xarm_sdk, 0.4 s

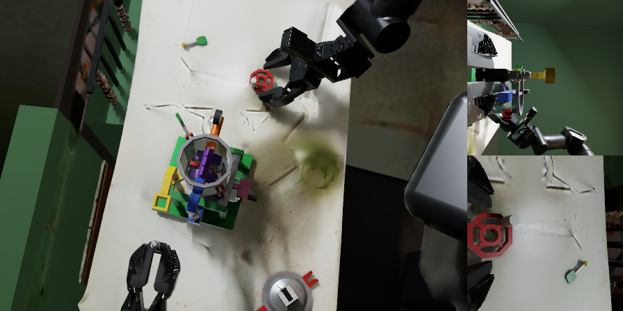R 372 -328 12, 70 7 -71, 9 -100 0, 69. L 465 135 172, 5 -99 15, -100 -5 0, 17. Camera 304 198 1105, 8 -29 -96, -97 -26 0
right.set_servo_cartesian([372.0, -327.8, 11.7, -179.6, -45.0, 4.7])
right.set_gripper_position(713)
left.set_servo_cartesian([465.4, 134.9, 172.4, -0.2, -81.4, 92.9])
left.set_gripper_position(171)

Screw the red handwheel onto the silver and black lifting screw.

right.set_servo_cartesian([373.8, -328.7, 11.8, -179.7, -45.2, 4.8])
right.set_gripper_position(434)
left.set_servo_cartesian([465.4, 134.7, 172.3, -0.1, -81.5, 92.9])
left.set_gripper_position(22)
